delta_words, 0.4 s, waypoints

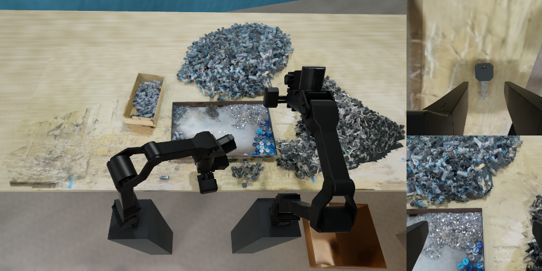R 294 622 528, 1 63 78, 100 -2 1, 86. L 13 863 325, -3 100 -1, 19 0 -98, 29. Camera 906, 1 87 50, 100 -2 0

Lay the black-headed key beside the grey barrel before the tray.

R right 0 tipaway 0 L down 29 near 1 ccw 1 tipleft 1 open 1
